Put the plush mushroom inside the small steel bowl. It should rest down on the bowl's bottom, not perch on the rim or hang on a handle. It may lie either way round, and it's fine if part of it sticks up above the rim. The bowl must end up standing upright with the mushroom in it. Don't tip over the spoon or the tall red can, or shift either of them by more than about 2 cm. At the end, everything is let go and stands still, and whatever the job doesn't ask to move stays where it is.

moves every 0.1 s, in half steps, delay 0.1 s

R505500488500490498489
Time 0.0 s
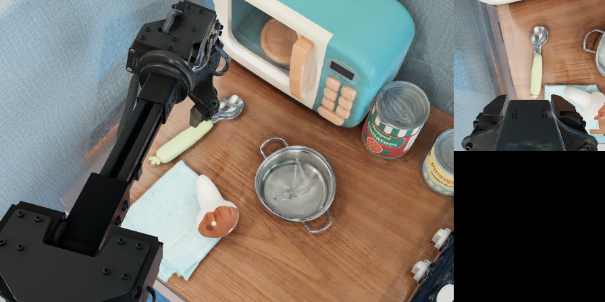C564 R487667347488599510434484574056

R508494473498480499489
R510494467498472499494
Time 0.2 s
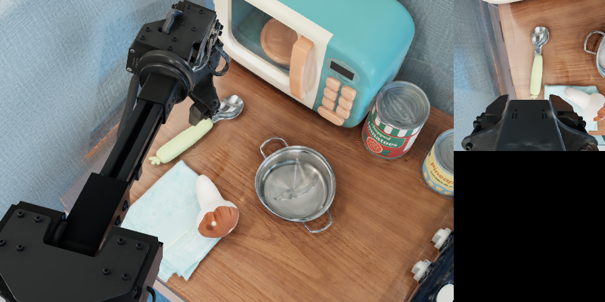C564 R487667346488599510431484571049

R509498463497466497500
R514498464497466497500
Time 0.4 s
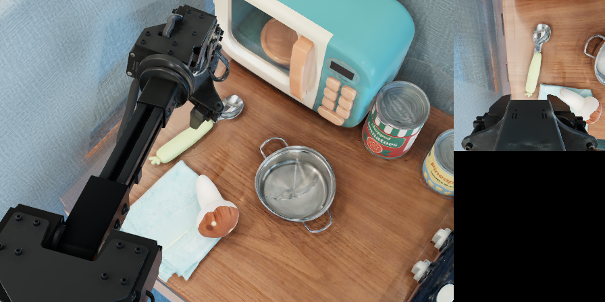C564 R487667344488599507423486562046

R512498466497466497500
R511502468497466497500
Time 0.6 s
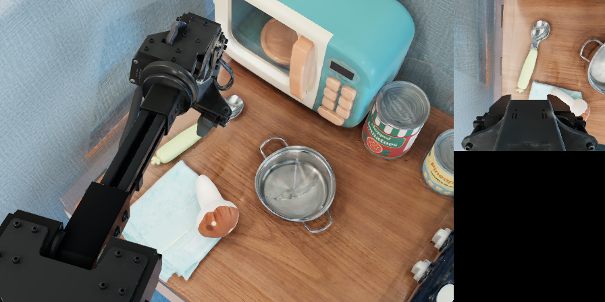C564 R489668341489599505415487551046

R509502469499466496500
R509502471499464494500
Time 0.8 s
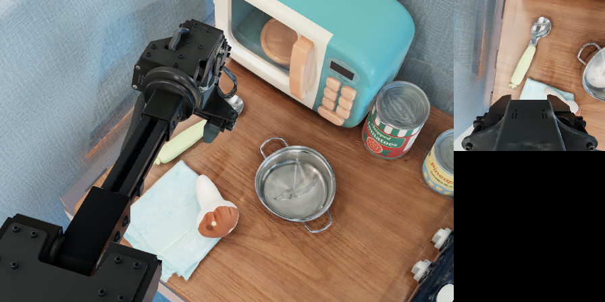C564 R489668339489599503409489540046

R510500473499464496500
R510502473501466496500
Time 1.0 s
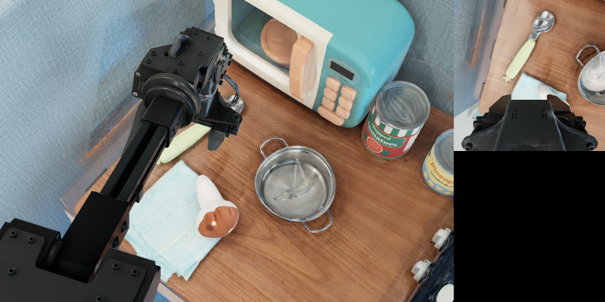C564 R490669336491600500403491523046

R509504471501466496500
R509506471501464496500
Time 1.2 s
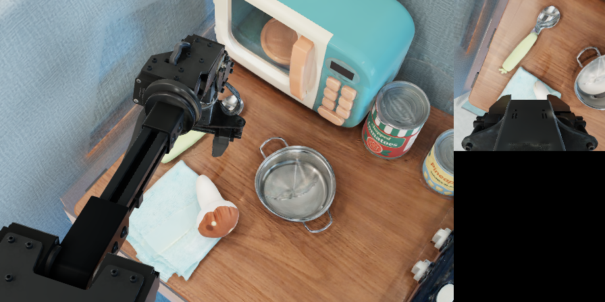C564 R491670334492600498401492514046

R510504473501464496500
R510506473502464493500
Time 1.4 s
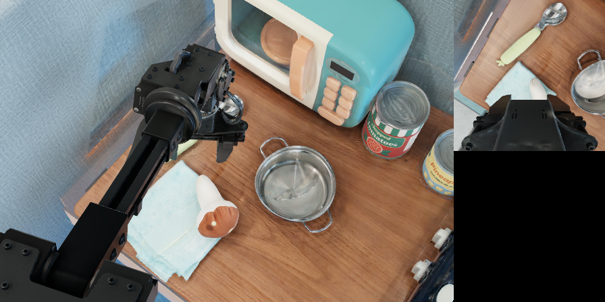C564 R492671331494600497400494500046

R510510473503466495500
R508514475503466495500
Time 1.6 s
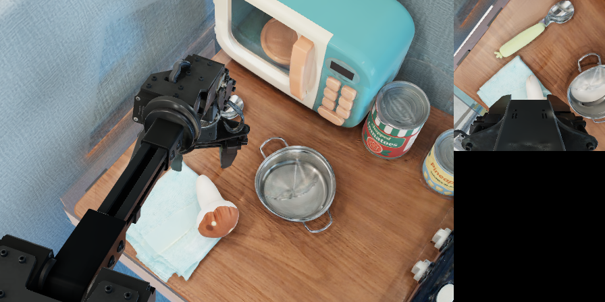C564 R493672329496600497401496487046

R507516478503470495500
R504508483501480498500
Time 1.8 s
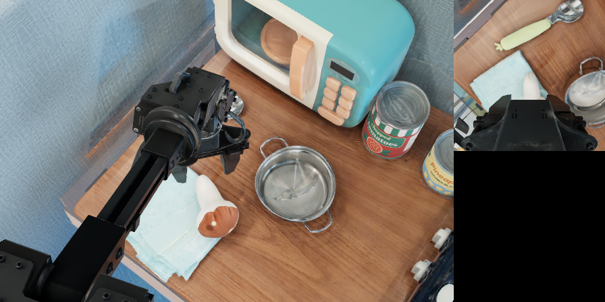C564 R493674328498600498403498475046

R501506487500488500500
R502510491502492500500
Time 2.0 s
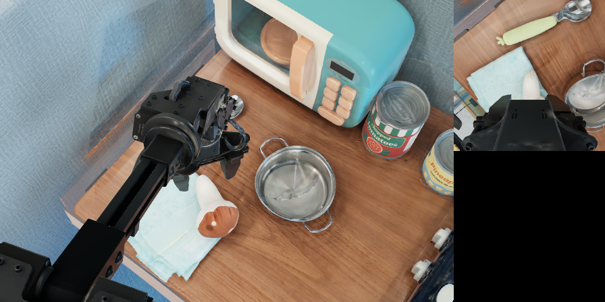C564 R494676327499600498405498469046

R502512491502494500500
R501512489500494500500
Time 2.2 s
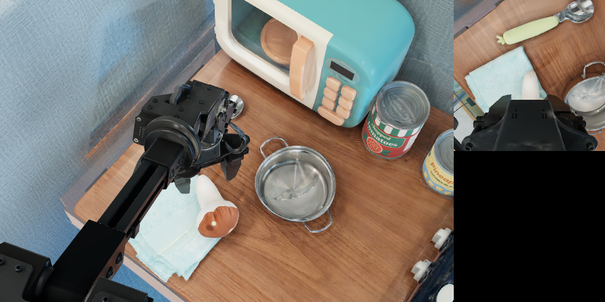C564 R494677326499600499406499466046

R501514489500494500500
R501512489500496498500
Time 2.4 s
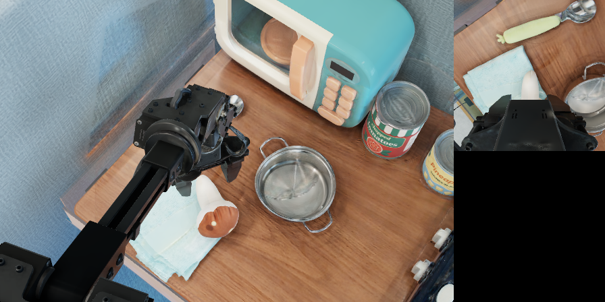C564 R494678326499600500407499464046

R500506492
R499502494
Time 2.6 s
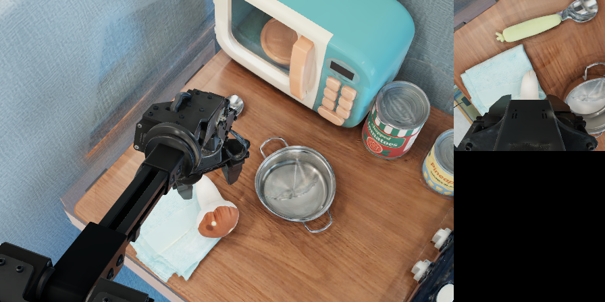C564 R494678326500600500407500463046

R499498494
R499498494
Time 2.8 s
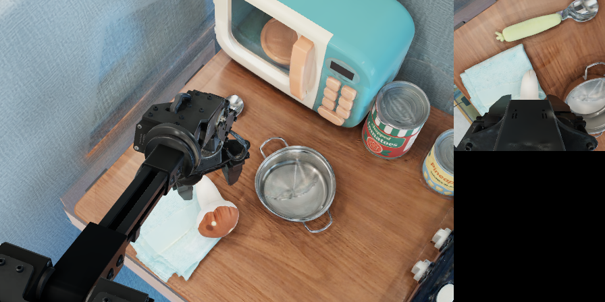C564 R494678326500600500407500463046

R499498494
R499498496
hold
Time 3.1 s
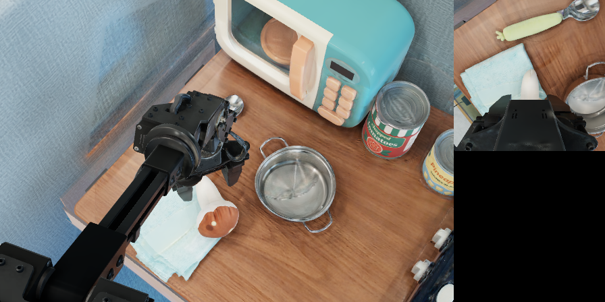C564 R494679325500600499407500463046

hold
hold
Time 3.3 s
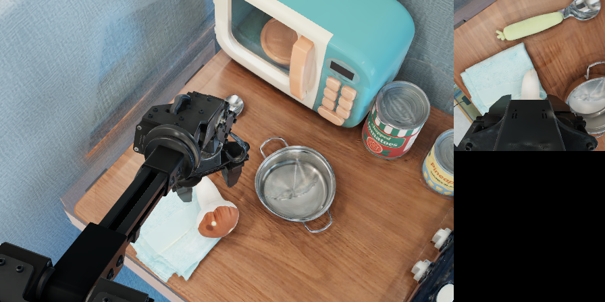C564 R494679325500600499407500463046

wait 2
R500520502
R503534503
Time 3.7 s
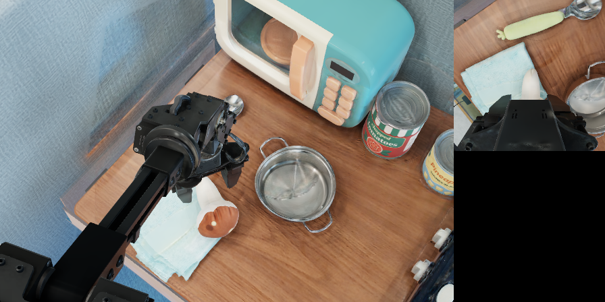C564 R494679325500600500407500463046

R502536501
R500536500
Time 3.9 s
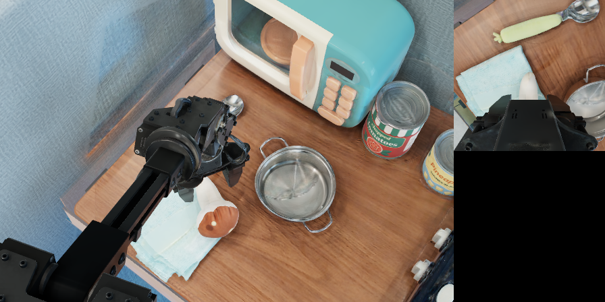C564 R494682326501600501407501463046

R500522500
R500518498
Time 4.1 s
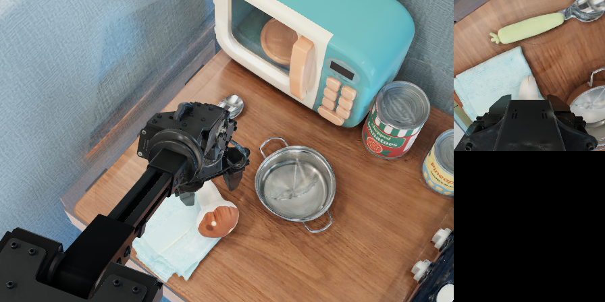C564 R494684326501600501407501463046

R500518498
R500520498
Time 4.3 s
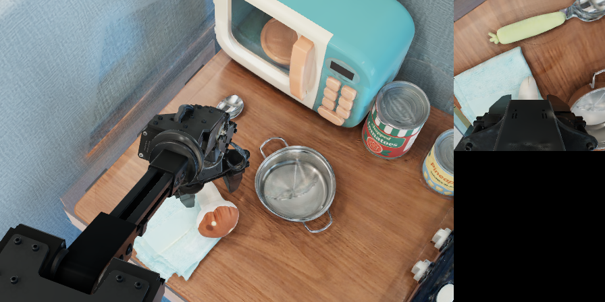C564 R494686326501600501407501463046

R500520500
R500518498
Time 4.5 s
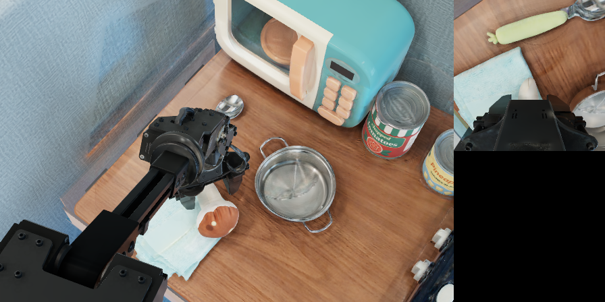C564 R495687326501600501407501463046

R500520498
R500512498
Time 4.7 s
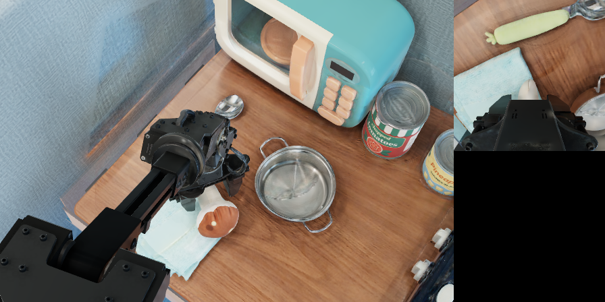C564 R495689326501600501407501463046

R500506498
hold
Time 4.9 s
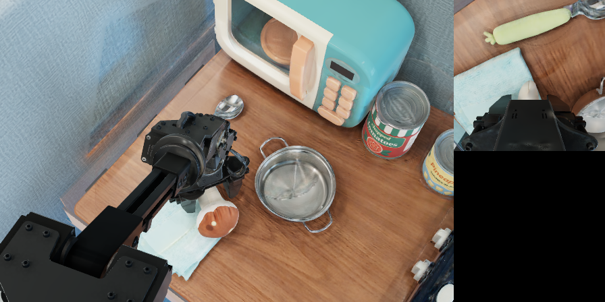C564 R494690326501600500407501463046

hold
hold
R500502500500500502460
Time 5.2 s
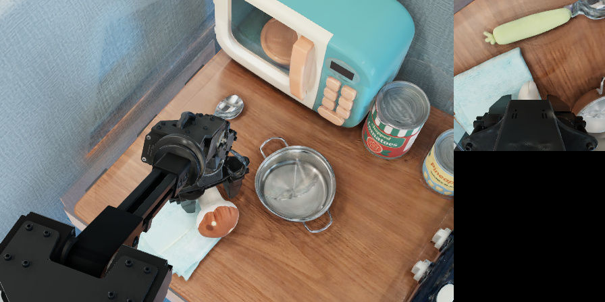C564 R495690326501600500407501463046

R500502500500500502460
R502500500500500500468
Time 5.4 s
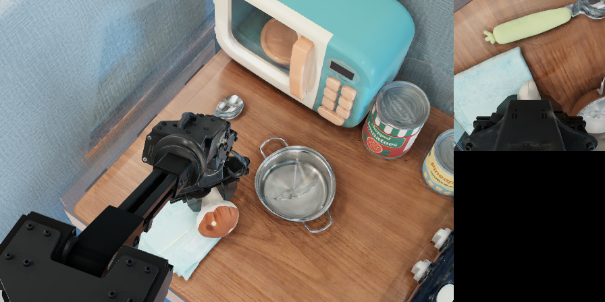C564 R495690326501600500407501462026

R500500500500500500481
R500500500500500500481
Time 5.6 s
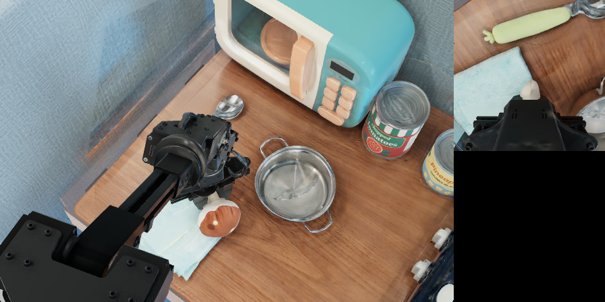C564 R495690326501600500407501462019

R500500500500500500481
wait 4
R501480506500500500508
R505460513
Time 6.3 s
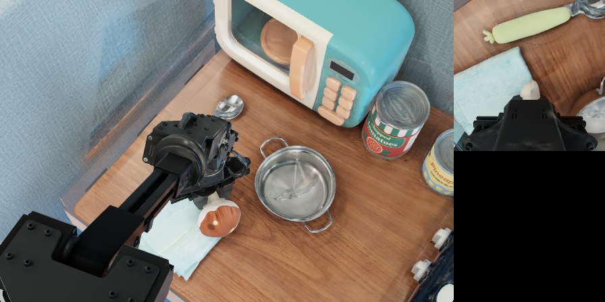C564 R495690326501600500407501462019

R509442512
R511434510
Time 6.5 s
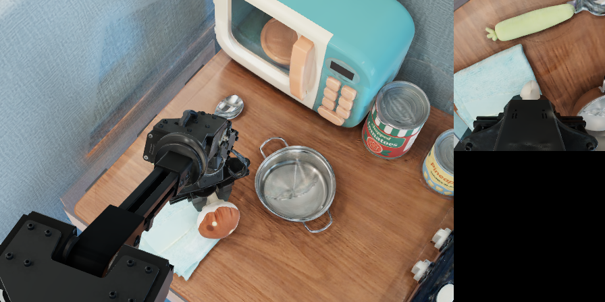C564 R495688325499600497407498462019

R540432511
R569436514
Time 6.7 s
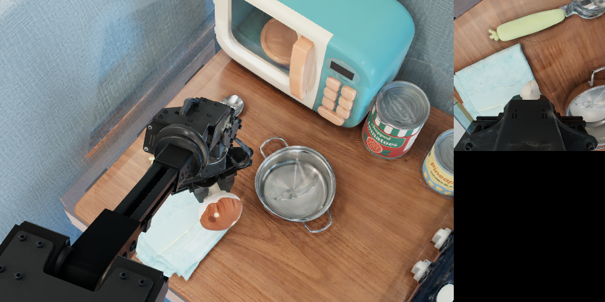C564 R496683326499600497408498462019

R582462517
R576488514
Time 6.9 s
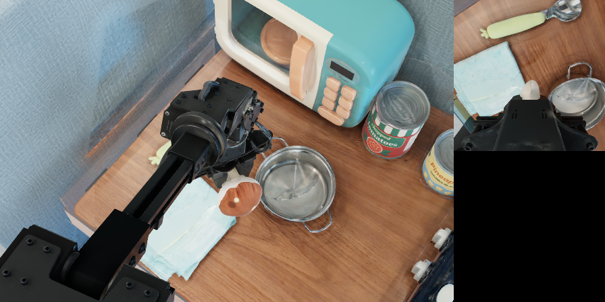C564 R503676328500600500408500461019

R562502509
R549506506
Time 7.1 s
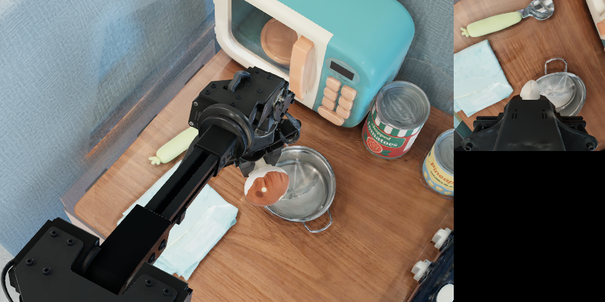C564 R509675330501600501408501462019

R532502504
R524506504
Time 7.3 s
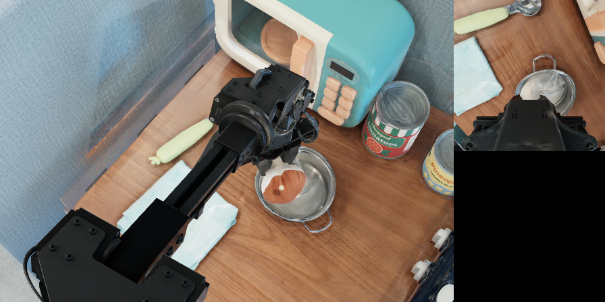C564 R514676331501600500407501462019

R518510506
R518510506
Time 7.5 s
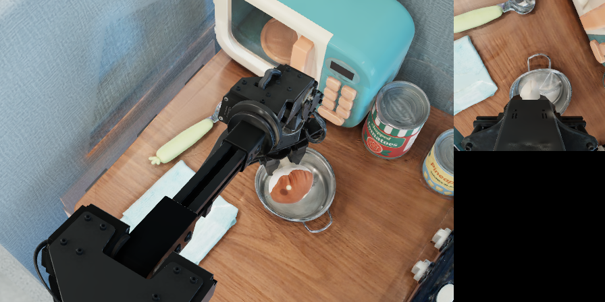C564 R515677331501600500407501462019

R514510505
R514508505
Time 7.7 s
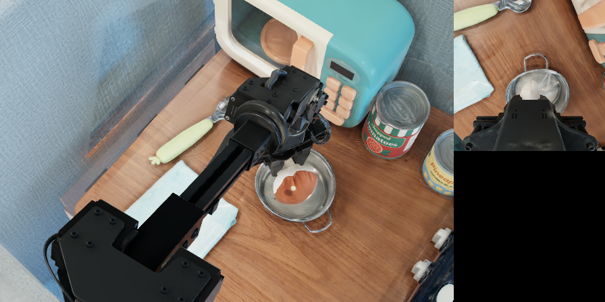C564 R517678331500600499407500462019

R514508505
R514506505
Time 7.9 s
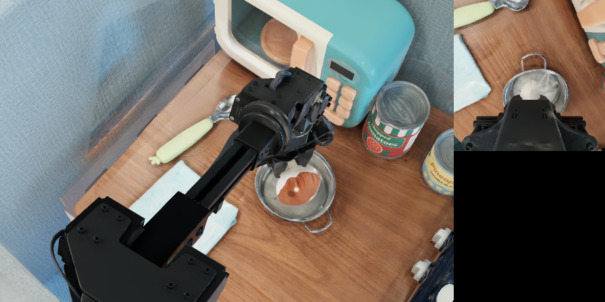C564 R518680331500600499407499462019

R512504505
R507500504
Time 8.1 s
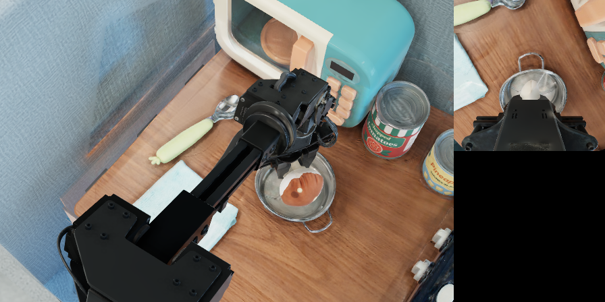C564 R518680331500600498407499463019

R505498503
R503496503
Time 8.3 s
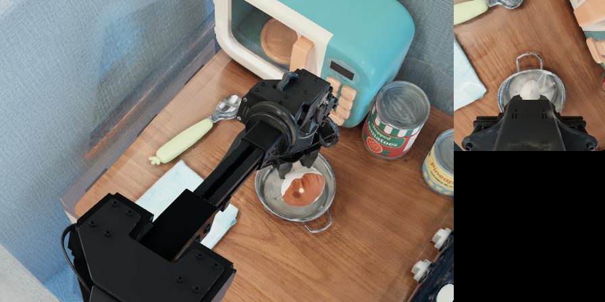C564 R519681332500600498407499463019

R502496501
R502494501
R502496501
R502496501
R502496501
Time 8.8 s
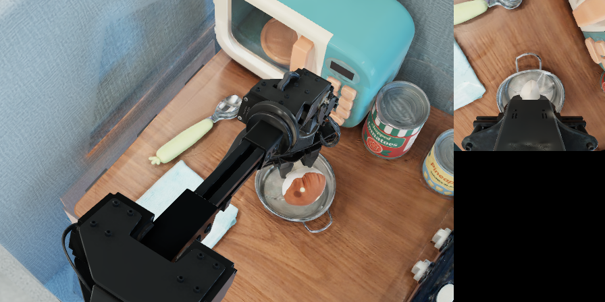C564 R519681332500600499407499462019

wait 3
R500518498
R499534496
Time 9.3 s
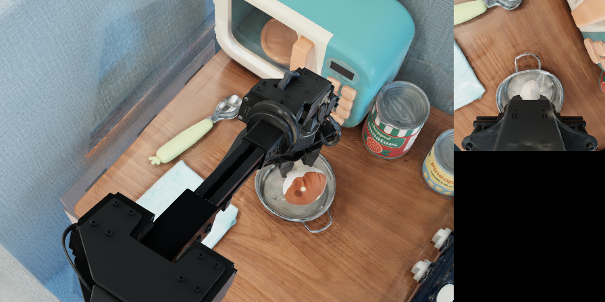C564 R519680332500600499407500462019

R497538495
R494534493
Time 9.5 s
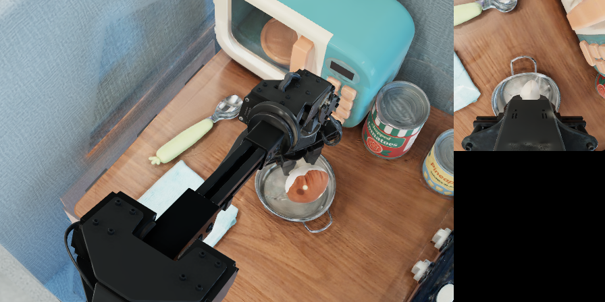C564 R520682333501600501407502463019

R494530493
R497524497
